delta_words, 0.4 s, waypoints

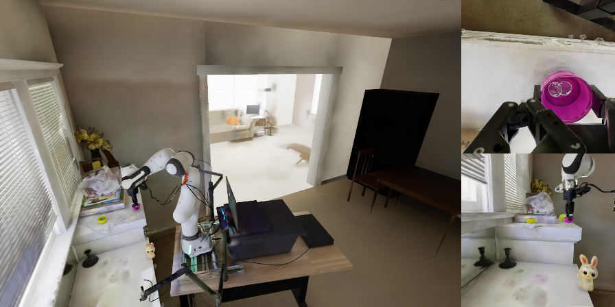R -717 975 1365, 3 100 0, 51 -1 -86, 58. Camera 1011, 0 37 93, 100 0 0

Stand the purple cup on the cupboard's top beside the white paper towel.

R left 8 down 10 away 8 cw 1 tipleft 1 close 40
